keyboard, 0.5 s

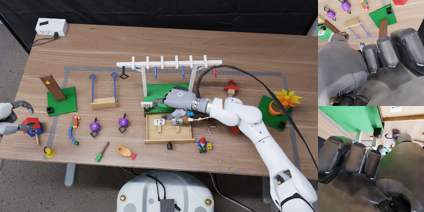R 5 1020 467, -49 87 -2, 58 30 -75, 31, tips -47 -145 235, -43 -182 235, -20 -146 137, 1 -146 132, 19 -154 122. L -426 853 366, 51 85 13, -32 5 95, 33, tips -35 148 233, -34 190 234, -8 146 136, 12 148 131, 31 153 121. Camera 1133, 0 90 43, 100 0 0

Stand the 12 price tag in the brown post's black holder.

R> d1 f9 s17 i12 q12 l11 z2 L> z3
